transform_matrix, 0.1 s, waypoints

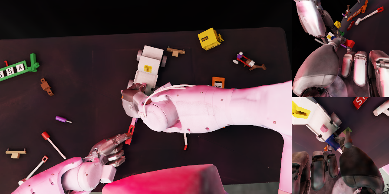R 417 24 74, 47 -19 -86, -36 -93 1, 23, tips -51 -73 198, -47 -105 199, -28 -75 101, -8 -76 93, 11 -84 84. L 295 72 70, 36 -93 -3, -3 3 -100, 10, tips -43 86 191, -43 104 191, -28 79 97, -7 80 91, 12 87 82. Camera 240 24 946, 20 -2 -98, -11 -99 0
right matrix: 0.808 -0.358 0.468 0.417 -0.304 -0.934 -0.189 0.024 0.504 0.010 -0.863 0.074; gripper: 0.023; thumb: -0.051 -0.073 0.198; index: -0.047 -0.105 0.199; middle: -0.028 -0.075 0.101; ring: -0.008 -0.076 0.093; little: 0.011 -0.084 0.084
left matrix: -0.934 -0.025 0.355 0.295 -0.356 0.026 -0.934 0.072 0.015 -0.999 -0.033 0.070; gripper: 0.010; thumb: -0.043 0.086 0.191; index: -0.043 0.104 0.191; middle: -0.028 0.079 0.097; ring: -0.007 0.080 0.091; little: 0.012 0.087 0.082

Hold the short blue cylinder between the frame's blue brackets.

right matrix: 0.807 -0.359 0.469 0.417 -0.297 -0.933 -0.204 0.025 0.511 0.025 -0.859 0.074; gripper: 0.000; thumb: -0.051 -0.072 0.198
left matrix: -0.934 -0.026 0.357 0.301 -0.358 0.028 -0.933 0.069 0.015 -0.999 -0.036 0.070; gripper: 0.000; thumb: -0.044 0.085 0.191; index: -0.043 0.104 0.190; middle: -0.028 0.079 0.096
